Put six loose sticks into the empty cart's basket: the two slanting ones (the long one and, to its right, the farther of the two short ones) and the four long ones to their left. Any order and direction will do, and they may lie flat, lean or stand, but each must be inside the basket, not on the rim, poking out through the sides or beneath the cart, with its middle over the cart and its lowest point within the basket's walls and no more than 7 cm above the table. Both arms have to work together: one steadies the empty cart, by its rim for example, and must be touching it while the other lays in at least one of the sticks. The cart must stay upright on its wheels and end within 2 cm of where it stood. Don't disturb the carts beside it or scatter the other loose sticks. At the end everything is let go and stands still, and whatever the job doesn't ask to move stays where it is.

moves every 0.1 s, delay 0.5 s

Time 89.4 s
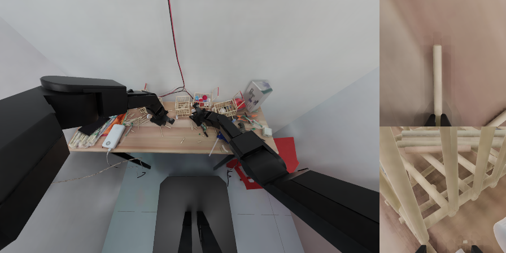C561 R502649349434553553562499579028e572598262 L458652333510599497452502412003e424546298

L503485498
L506479500500498498500
L508476499500497498500
L511476499501495497500
L512477499501492496500
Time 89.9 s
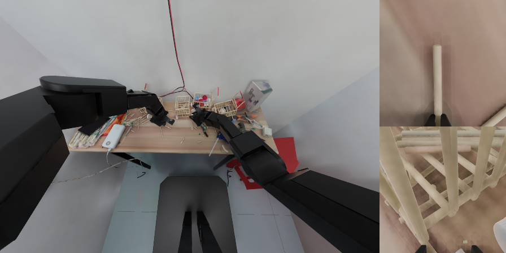C561 R502649349434553553562499579028e572598262 L457652332508600496452501413003e423546297

L512479498501492496500
L512480498501493496500
L510486499500496496500
L507491501
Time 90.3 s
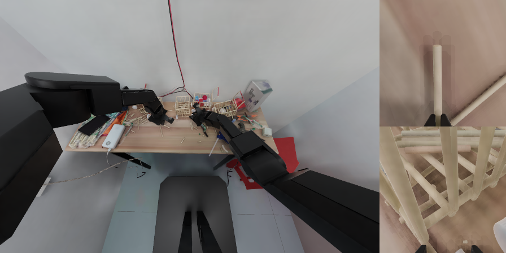C561 R502649349434553553562499579028e572598262 L457646331507600496455499411003e420543297

L505494502
L505494503
L505494503
L505494503
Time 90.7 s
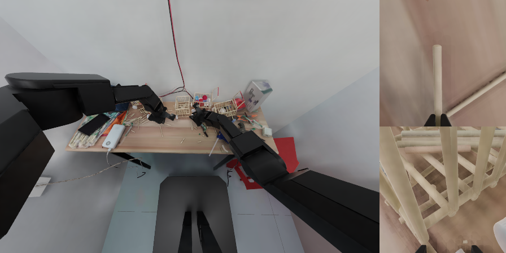C561 R502649349434553553562499579028e572598262 L459641329509600497464501407003e415542295

L504495502
L502497500
hold
hold
hold
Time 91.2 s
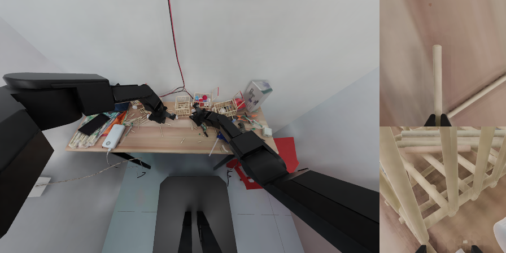C561 R502649349434553553562499579028e572598262 L460640330510599497465501406003e414541294

hold
hold
L503493500501497500500
L505486500502493500500
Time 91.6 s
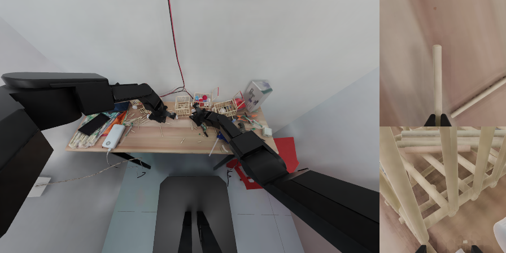C561 R502649349434553553562499579028e572598262 L461639330511599498465502406003e414541294

L509480499502489499500
L512477497501486498500
L516477497502485497500
L518477496502484497500
L519480496501484497500
L520481497500485497500
L521483500500484497500
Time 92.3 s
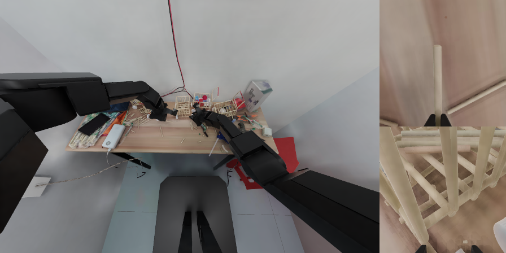C561 R502649349434553553562499579028e572598262 L463633330512599500479503402003e411540293

L520486502501484497500
L521490503500484497500
L523491504499484497500e508516501
L526493509500484497500e513517503
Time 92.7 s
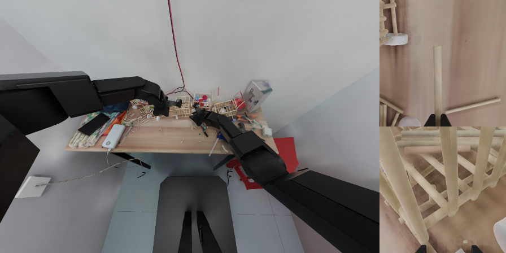C561 R502649349434553553562499579028e572598262 L470622331514599507505506400003e406539290

L532494510500485495500
L529497513500485496500
L525499517500484497500
L522505519499483497500
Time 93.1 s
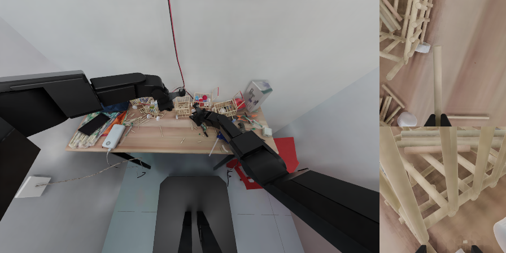C561 R502649349434553553562499579028e572598262 L474615336514598514533508406003e406540290

L520508522499482497500
L517513525499482498500
L516516526499482498500
L514523523499483498500
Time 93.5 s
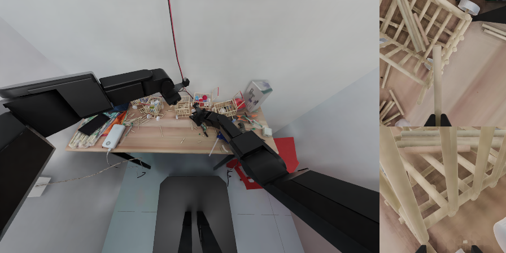C561 R502649349434553553562499579028e572598262 L482611343515597520556508417003e411544291

L512528520499484498500
L507535510498489499500
L506538502498493499500
L503540496498496500500
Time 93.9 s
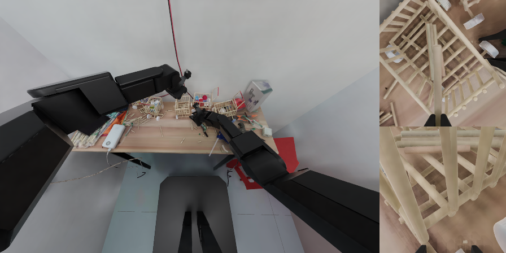C561 R502649349434553553562499579028e572598262 L487611353513596525576507435003e419548295

L504541495
L505535495
L505532495
L505521495e512514496
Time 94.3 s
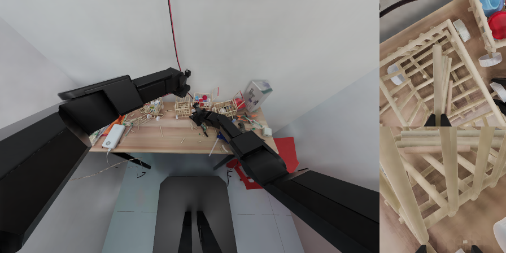C561 R502649349434553553562499579028e572598262 L489619361511595528587505450003e429553297

L504513494e509511497
L507508494
L507506496
L507505496
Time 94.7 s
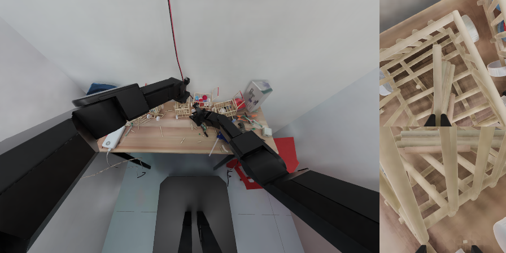C561 R502649349434553553562499579028e572598262 L489630362512595528588503453003e432558296

L507505496
L506505496
L503504497
L500502499
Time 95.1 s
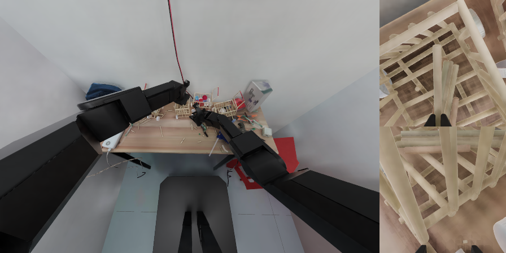C561 R502649349434553553562499579028e572598262 L488634361510595528588504453003e434560295

hold
hold
hold
R500499500500500500519 L501500500500500500517
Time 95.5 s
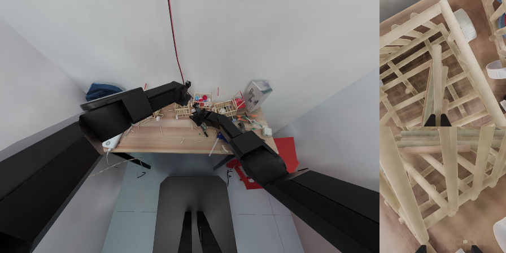C561 R502649349434553553562499579028e572598262 L490635361511596527588503452003e435561295

R500499500500500500519 L500500500500500500517
R500500500500500500512 L500500500500500500511
hold
hold
hold
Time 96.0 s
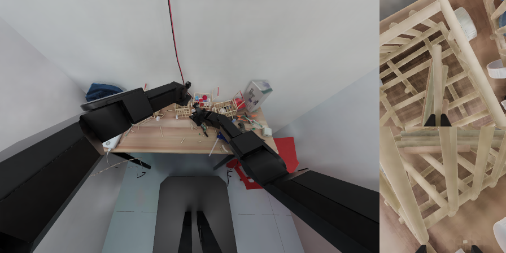C561 R502649349434553553562499579031e572598262 L490635360511596527588504452006e435561295

hold
L500493500
L500486500
R504496497 L501473501
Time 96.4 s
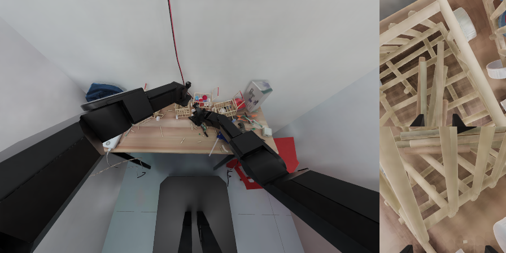C561 R502649349434553553562499579045e572598262 L490635360511596527588504452019e435561295

R508493493 L500462502
R511487489 L495456504
R517485490 L493457505
R516484494 L496466501
R513480494 L498472497
R513476492 L496473496
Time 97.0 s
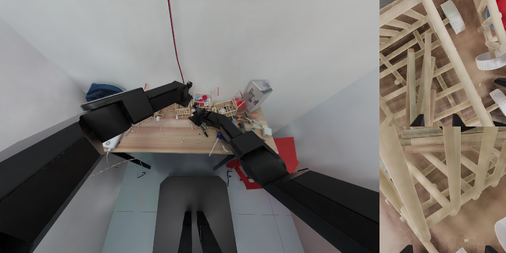C561 R501648348434554552561499579045e572598261 L492632358510597524588503452019e434560295

R512480493 L495479500
R510486497 L495485503
R506490498 L494491503
R505491497 L493493503
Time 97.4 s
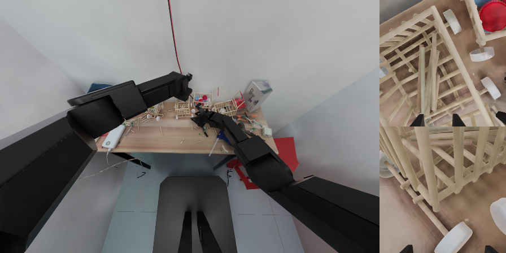C561 R506644344434554552561499579045e576600256 L492620357510596525588504452019e430556296

R506494498 L493493504
R505497499 L493493504
R504498499 L494493503
R503499499 L498496501
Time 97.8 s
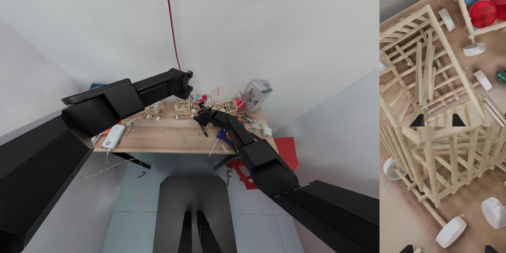C561 R509638342434554552561499579045e579601252 L492616356510596526588503452019e428555296

R503499499
R504499499
R503499500
R502500500
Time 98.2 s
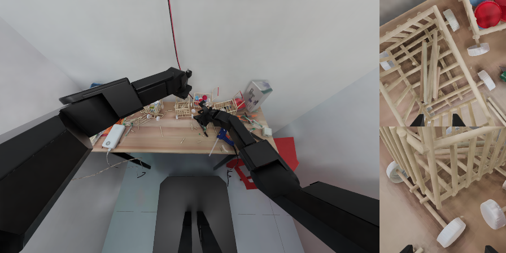C561 R509637342434553552561499579045e580601251 L491615357510596526588504452019e427554296

hold
hold
hold
hold
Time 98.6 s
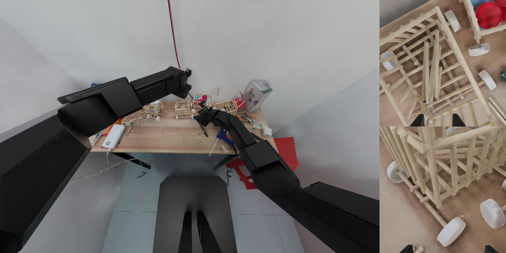C561 R510637342433553552561499579045e580601251 L491614357510596527588504452019e427554296

hold
hold
hold
hold
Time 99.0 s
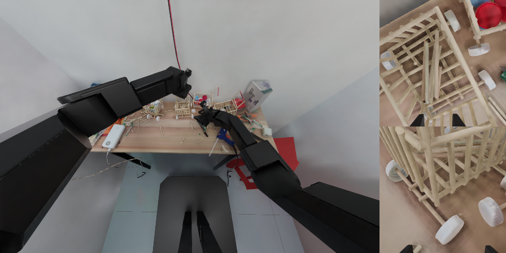C561 R510637342434553552561499579045e580601251 L491614357510596527588504452019e427554296

hold
hold
hold
hold
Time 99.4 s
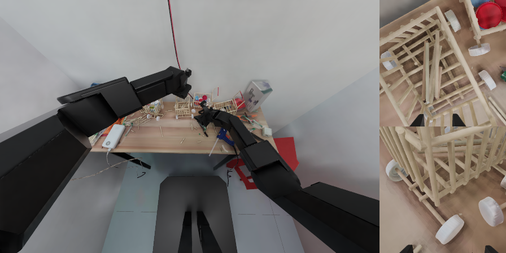C561 R510637342434553552561499579045e580601251 L491614357510596527588504452019e426554296

done
